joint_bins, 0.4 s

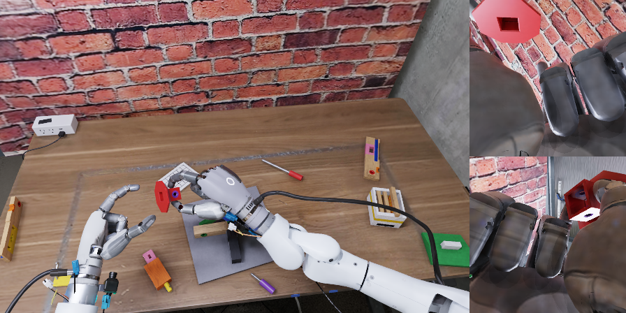R joints -38 -37 -55 -110 -33 6 -27, 467 140 258, 28 86 -43, -80 -4 -60, 25, tips -56 -148 230, -55 -183 230, -26 -147 133, -5 -150 127, 11 -158 120. L joints 92 26 -9 -120 -13 -20 -1, 437 202 266, 37 -92 -12, 92 38 -9, 81, tips -85 123 217, -86 218 216, -34 149 119, -14 153 120, 4 157 115. Camera 41 66 873, 64 -10 -76, -15 -99 0

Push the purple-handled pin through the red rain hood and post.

122 104 142 101 144 127 134 0 128 128 128 128 128 128 128 128 128 128 128 128 128 128 128 130 134 131 123 151 128 129 227 128 128 128 128 128 128 128 128 128 128 128 128 128 128 128
